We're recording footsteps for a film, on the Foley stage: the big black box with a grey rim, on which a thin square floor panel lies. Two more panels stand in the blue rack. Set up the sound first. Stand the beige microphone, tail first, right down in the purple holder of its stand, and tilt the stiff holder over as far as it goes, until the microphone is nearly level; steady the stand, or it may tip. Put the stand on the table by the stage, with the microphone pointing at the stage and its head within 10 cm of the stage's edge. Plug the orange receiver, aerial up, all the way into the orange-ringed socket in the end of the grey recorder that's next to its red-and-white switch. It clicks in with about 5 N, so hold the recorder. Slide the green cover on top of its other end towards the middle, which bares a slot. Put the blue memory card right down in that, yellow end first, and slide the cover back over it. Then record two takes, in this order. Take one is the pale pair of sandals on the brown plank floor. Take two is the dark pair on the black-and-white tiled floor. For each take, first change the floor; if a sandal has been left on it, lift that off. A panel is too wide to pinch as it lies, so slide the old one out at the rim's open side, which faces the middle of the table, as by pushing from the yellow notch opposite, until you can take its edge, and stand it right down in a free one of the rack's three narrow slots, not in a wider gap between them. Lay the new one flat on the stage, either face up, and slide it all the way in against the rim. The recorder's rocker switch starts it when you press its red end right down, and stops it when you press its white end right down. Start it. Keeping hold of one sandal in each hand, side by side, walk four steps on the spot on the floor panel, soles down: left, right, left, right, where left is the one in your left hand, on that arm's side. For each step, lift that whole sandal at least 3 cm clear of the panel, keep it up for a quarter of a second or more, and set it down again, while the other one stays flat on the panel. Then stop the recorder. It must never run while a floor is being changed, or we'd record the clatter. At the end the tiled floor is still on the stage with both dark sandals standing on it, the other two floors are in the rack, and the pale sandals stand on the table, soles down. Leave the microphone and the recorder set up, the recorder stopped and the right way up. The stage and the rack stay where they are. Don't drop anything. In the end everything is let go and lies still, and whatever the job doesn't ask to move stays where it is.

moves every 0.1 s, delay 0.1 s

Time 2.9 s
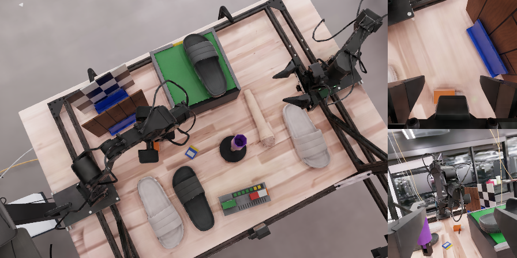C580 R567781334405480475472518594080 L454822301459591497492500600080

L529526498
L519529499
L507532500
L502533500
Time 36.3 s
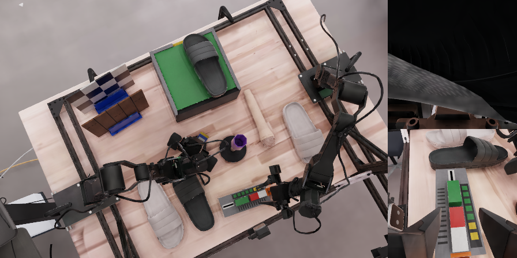C580 R555823251422559480474498597044 L508847304544560567417500555035

L500501499500501500494
L499501499500500500504
hold
hold
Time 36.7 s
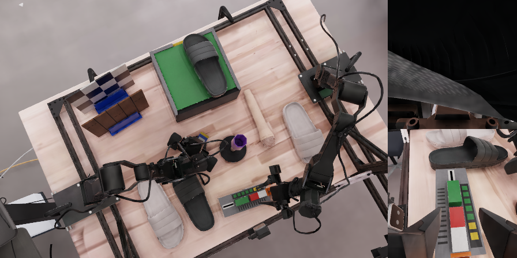C580 R555823251422559480474498597044 L508847304544560566417501555035

hold
hold
L500489500
L500477498
L507471486489500497500
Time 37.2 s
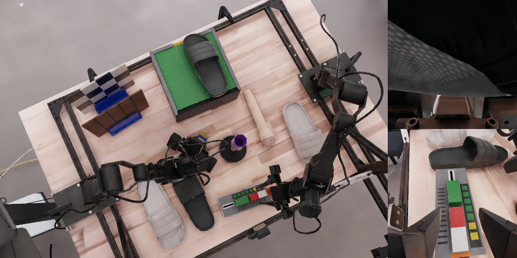C580 R555823251422559480474498597044 L508845303544562565417500556035

L515470474479500493500
L519474464472499491500
L519478460469498491500
L518480459468495493500
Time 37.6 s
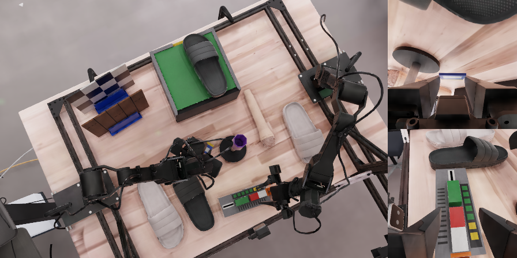C580 R555823251422559480474498597044 L513836292548574546417522551035

L517482458467495495500
L516482459467494498500
L516482459467493499500
L515483460468492501500
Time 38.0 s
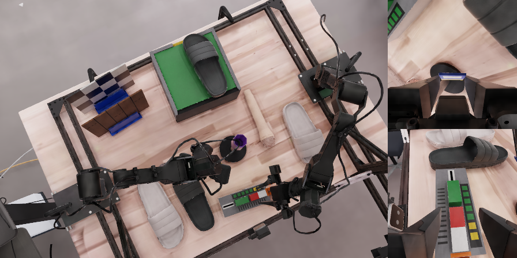C580 R555823251422559480474498597044 L519830275550586513415545528035

L514485460468492503500
L513485461468492505500
L513486461469492507500
L512487463469492509500
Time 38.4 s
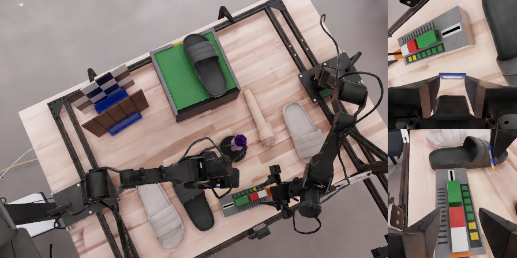C580 R555823251422559480474498597044 L524825259545587480411545496035

L511489464470492511500
L509496471475494510500
L508503476480496508500
L505510487489498504500
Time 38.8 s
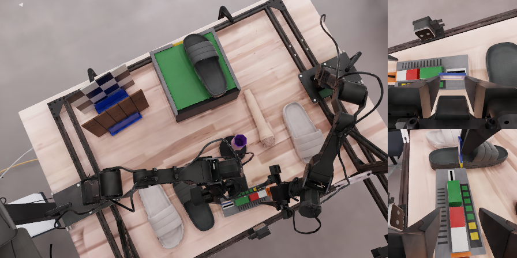C580 R555823251422559480474498597044 L528823245536580452407525473035

L503514496497499501500
L502509501
L501503501
L502498501
